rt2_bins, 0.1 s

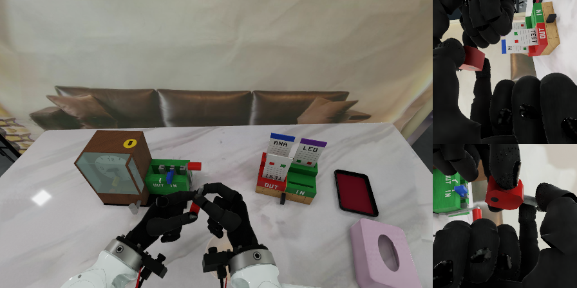R 401 22 255, 38 69 62, -87 3 49, 6, tips 4 -149 178, 9 -158 169, -8 -135 90, 7 -131 85, 13 -128 73. L 384 32 217, -1 -88 47, 89 -23 -40, 22, tips -21 142 180, -21 171 172, -19 137 89, -7 134 78, 6 123 69. Camera 169 -13 617, 71 0 -70, -1 -100 -1

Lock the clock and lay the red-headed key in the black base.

0 128 128 128 128 128 128 255 128 128 128 128 128 128 128 128 128 128 128 128 128 128 128 128 128 129 128 128 128 145 124 125 129 125 132 130 128 128 128 128 128 128 128 128 128
